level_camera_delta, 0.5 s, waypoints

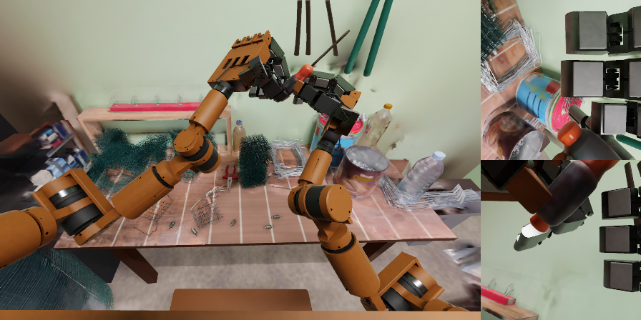R 158 208 507, -90 -25 35, -20 -49 -85, 54, tips -135 -50 133, -154 -112 132, -132 -141 130, -109 -166 117. L 112 232 525, 54 84 0, -11 6 99, 13, tips -138 62 125, -132 103 118, -82 103 112, -59 126 101. Base. Head 0 43. Camera 627, 0 68 73, 100 0 0

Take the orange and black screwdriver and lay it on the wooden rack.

R506504496500500500486t500498498i513511497m514512498r514513498 L501501499500500500498t500500500i499501501m501499500r501499500 B500500500
